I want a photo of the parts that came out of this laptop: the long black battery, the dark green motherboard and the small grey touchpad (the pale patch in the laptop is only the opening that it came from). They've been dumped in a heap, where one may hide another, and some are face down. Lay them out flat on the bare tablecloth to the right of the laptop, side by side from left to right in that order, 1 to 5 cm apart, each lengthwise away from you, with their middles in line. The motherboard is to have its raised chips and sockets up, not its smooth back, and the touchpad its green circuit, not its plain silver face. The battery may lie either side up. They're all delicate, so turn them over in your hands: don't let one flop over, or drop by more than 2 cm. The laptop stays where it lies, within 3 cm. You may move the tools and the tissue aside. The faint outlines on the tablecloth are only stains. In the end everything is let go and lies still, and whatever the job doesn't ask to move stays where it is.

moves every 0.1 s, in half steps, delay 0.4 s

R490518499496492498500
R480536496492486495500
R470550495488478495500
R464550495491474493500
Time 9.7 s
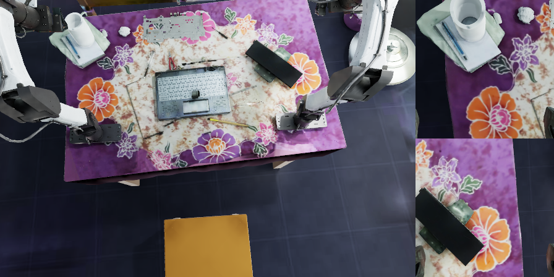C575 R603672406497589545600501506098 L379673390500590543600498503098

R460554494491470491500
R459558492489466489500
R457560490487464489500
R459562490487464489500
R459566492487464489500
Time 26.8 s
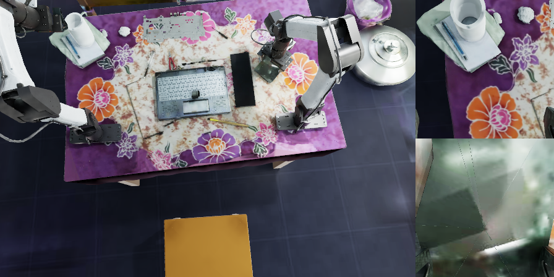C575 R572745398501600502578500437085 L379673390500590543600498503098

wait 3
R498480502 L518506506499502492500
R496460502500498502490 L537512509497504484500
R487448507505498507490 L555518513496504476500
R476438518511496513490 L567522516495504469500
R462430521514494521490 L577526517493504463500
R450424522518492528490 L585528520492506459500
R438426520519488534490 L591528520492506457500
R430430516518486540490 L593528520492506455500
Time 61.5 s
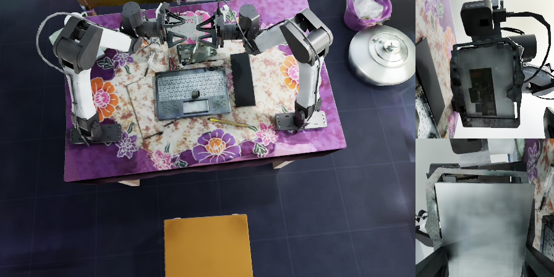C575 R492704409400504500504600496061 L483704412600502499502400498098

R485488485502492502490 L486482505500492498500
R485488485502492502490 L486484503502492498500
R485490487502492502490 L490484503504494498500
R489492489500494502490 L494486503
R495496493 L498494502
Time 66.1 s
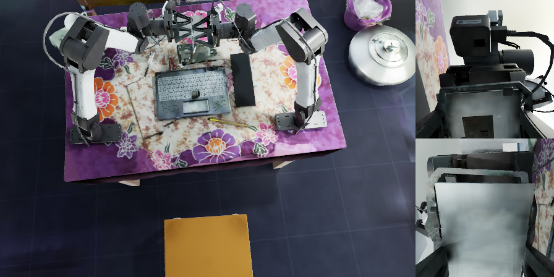C575 R488702407400500493500600498061 L490701414600498505498400500059

hold
R500504500
R514504499500502500500 L490502501
R528504501500504500500 L482502502498496500490
R540506500498510498500 L478502500498490500490
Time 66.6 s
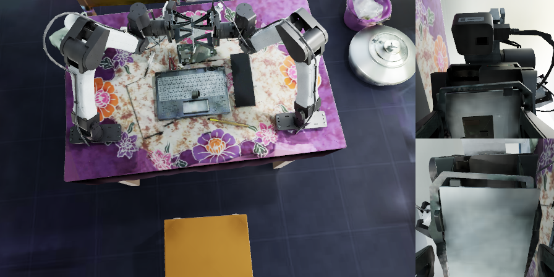C575 R488701407400500493500600499083 L490701414600498504498400500059

R548508498496516496500 L476500500500484500490
R554494499500526500500 L474488504502474498490
R558476503504534502500 L475474508506466497490
R554478505504544502500 L481460510508458497490
R550482506504550502500 L485460513508452497490
R547488510502558500500 L491464509508448497490
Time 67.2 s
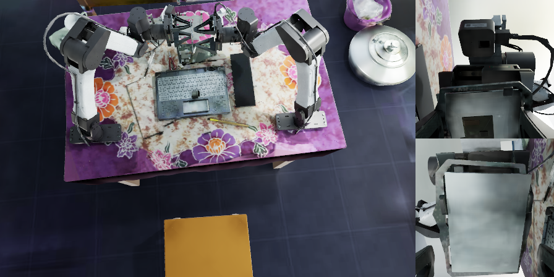C575 R492705405400501495502600496083 L489706413600500508500400504059

R542490504502558500500 L489468513508444497490
R542488502502560500500 L484468517508442497490
R546488506502562500500 L480466520508440497490
R545488512502564500500 L478466520508438497490
R543490514502566502500 L478466520508438497490
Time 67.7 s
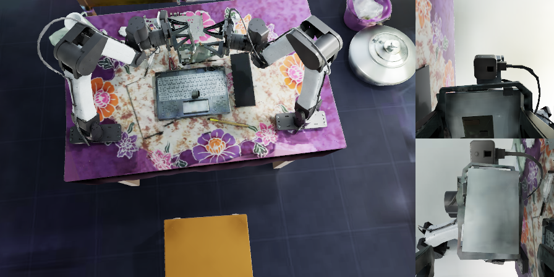C575 R500703403402501519501600498083 L487706413595502532500400505059

R537492517502566502500 L474466520508436499490
R534494519502566500500 L470466519508436499490
R528494525502568500500 L468466519508436499490
R524492528502568500500 L466470517506436499490
R515490531500568500500 L466472517506436499490
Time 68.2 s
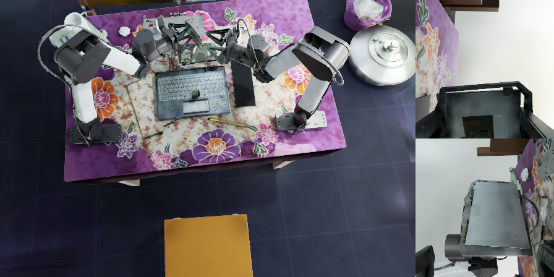C575 R503702400413501549501600499083 L488706414579503561501400504059

R507496535500568498500 L468468517506436499490
R507502533498566498500 L472466520506440497490
R511504529498560498500 L474472520506446499490
R516504526500554498500 L476484518504452500490
R516502522500548498500 L481494514502456502490
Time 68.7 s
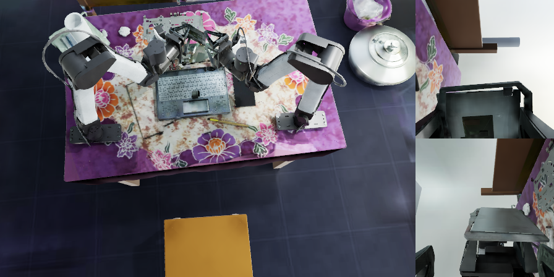C575 R501701401434500575500600500083 L486705414554503584502400503059

R513506517498542496500 L483494511502460500490
R511504515498540498500 L485492509502462500490
R511504511500534498500 L487492507502468500490
R515506509498526498500 L490492505502478500490
R518508506498518496500 L491492505502486500490
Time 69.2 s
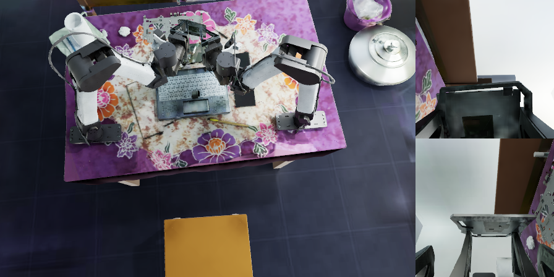C575 R498700404459500591501600501083 L484702416527501596501400501059

R516504505498512498500 L495494506500492502490
R510504503500508498500 L502494504
R508506503 L504492504
R506506503 L504492502
R506504503
